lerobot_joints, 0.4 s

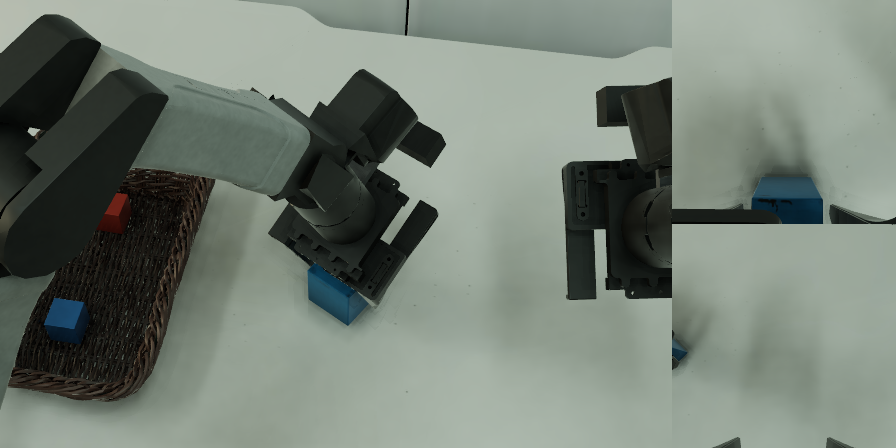R joints 25 74 50 -32 9 13, 275 -192 166, 57 10 -82, 16 -99 -1, 74. L joints -37 122 74 -18 -3 -6, 345 43 31, 36 -22 -91, -51 -86 0, 74. Camera -220 -23 860, 60 8 -79, 13 -99 0
{"right_j1.pos": 24.8, "right_j2.pos": 74.0, "right_j3.pos": 49.7, "right_j4.pos": -31.6, "right_j5.pos": 8.6, "right_j6.pos": 12.8, "right_grip.pos": 99, "left_j1.pos": -37.2, "left_j2.pos": 121.6, "left_j3.pos": 74.4, "left_j4.pos": -18.1, "left_j5.pos": -2.6, "left_j6.pos": -5.8, "left_grip.pos": 100}

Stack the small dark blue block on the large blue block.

{"right_j1.pos": 24.8, "right_j2.pos": 74.0, "right_j3.pos": 49.7, "right_j4.pos": -31.6, "right_j5.pos": 8.6, "right_j6.pos": 12.8, "right_grip.pos": 100, "left_j1.pos": -37.0, "left_j2.pos": 117.9, "left_j3.pos": 76.8, "left_j4.pos": -19.8, "left_j5.pos": -2.2, "left_j6.pos": -5.7, "left_grip.pos": 99}
